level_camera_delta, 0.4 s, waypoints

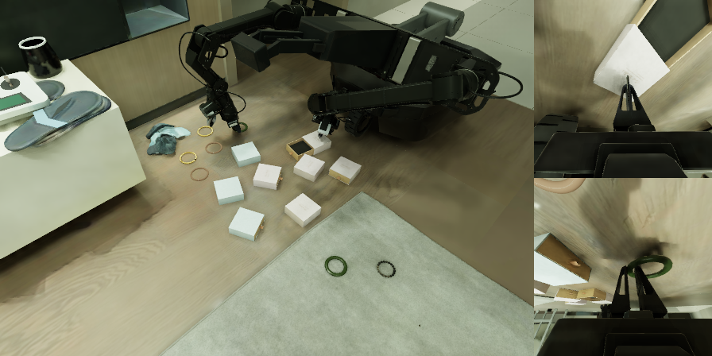R -123 910 1151, 31 95 5, -14 0 99, 13. L 220 895 1100, -17 98 5, -94 -18 30, 0. Camera 948, 0 73 69, 100 0 0

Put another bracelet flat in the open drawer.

R651466420498526500487 L500500500
